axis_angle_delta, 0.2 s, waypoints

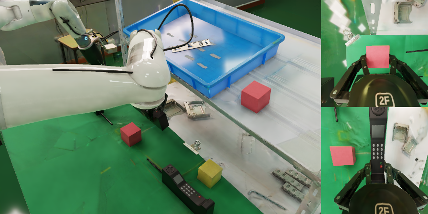R 513 -23 84, 23 25 -94, 97 1 24, 37. L 514 328 72, 35 -4 -94, -6 -100 2, 60. Camera 2 -675 817, 49 59 -64, 77 -64 -1

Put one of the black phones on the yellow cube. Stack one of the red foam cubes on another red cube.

right position: -0.1 0.2 0.0; rotation: 0.27 0.19 0.94 0.3; gripper: 2.4
left position: -0.1 0.1 -0.1; rotation: -0.79 0.59 -0.18 0.1; gripper: 4.8
